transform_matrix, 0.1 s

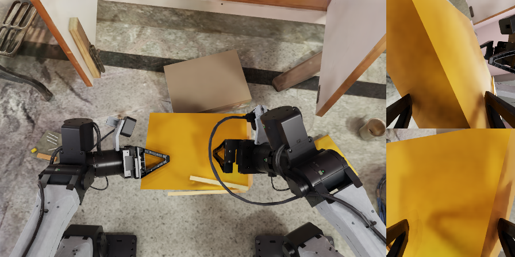R 202 -88 193, 34 50 -79, 15 -86 -48, 98. L 200 90 164, 21 -92 -34, -32 -39 86, 87. Camera -5 2 872, 36 1 -93, 1 -100 -1
right matrix: 0.928 0.150 0.340 0.202 -0.045 -0.862 0.504 -0.088 0.369 -0.483 -0.794 0.193; gripper: 0.098
left matrix: 0.922 -0.324 0.213 0.200 0.074 -0.393 -0.916 0.090 0.380 0.861 -0.339 0.164; gripper: 0.087

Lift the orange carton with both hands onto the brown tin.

right matrix: 0.922 0.274 0.275 0.231 0.051 -0.788 0.614 -0.054 0.385 -0.552 -0.740 0.228
left matrix: 0.890 -0.426 0.159 0.220 0.028 -0.298 -0.954 0.068 0.454 0.854 -0.254 0.203; gripper: 0.085
